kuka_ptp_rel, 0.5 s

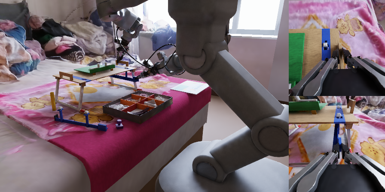R joints -47 52 -48 106 47 8 66, 434 -81 102, 89 2 -47, 2 -100 0, 9. L joints -10 -89 63 -66 -129 10 -62, 630 -125 176, 50 -8 -86, 1 -99 10, 10. Camera -461 948 466, 59 -73 -33, -78 -63 0

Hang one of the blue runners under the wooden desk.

R: PTP_REL {A1 0.51, A2 0.46, A3 0.36, A4 -1.25, A5 0.58, A6 0.06, A7 -0.94}
R: GRIP(0.0)
L: PTP_REL {A1 -0.03, A2 0.05, A3 -0.01, A4 0.00, A5 0.06, A6 -0.07, A7 0.10}
L: GRIP(0.0)
